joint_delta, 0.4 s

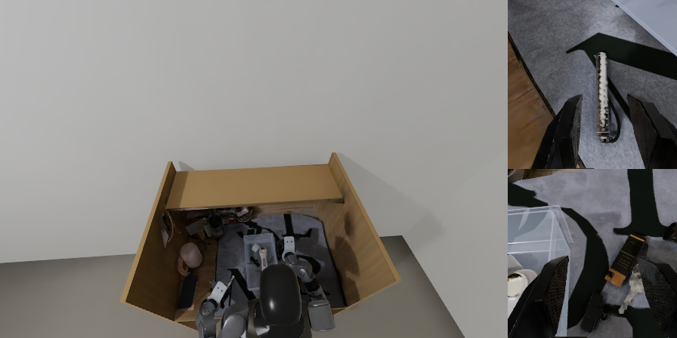R joints -25 -15 14 -26 63 58 -55, 329 -67 99, 80 13 -58, 8 -99 -10, 52. L joints 47 22 31 -45 -8 23 -49, 132 218 69, 67 -30 -67, -49 -86 -10, 35. Camera -93 65 1111, 69 2 -72, 1 -100 -2

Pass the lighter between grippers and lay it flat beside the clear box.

R500474493587460456583501 L500500500500500500500501
